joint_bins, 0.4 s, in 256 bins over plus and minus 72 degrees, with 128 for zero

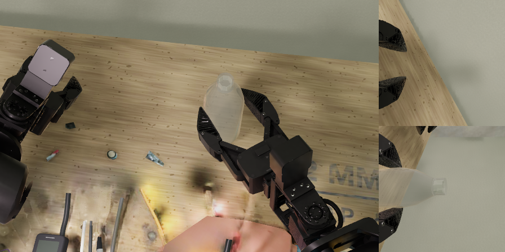R joints 0 -21 13 -123 -14 31 7, 553 -100 126, 88 43 -19, 45 -89 9, 66. L joints -32 24 -25 -108 5 71 -10, 636 176 74, 78 -15 -61, -44 -82 -36, 44. Camera 157 1 866, 43 -6 -90, -2 -100 6

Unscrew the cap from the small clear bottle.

115 127 140 135 140 130 121 143 71 130 68 162 126 123 84 120
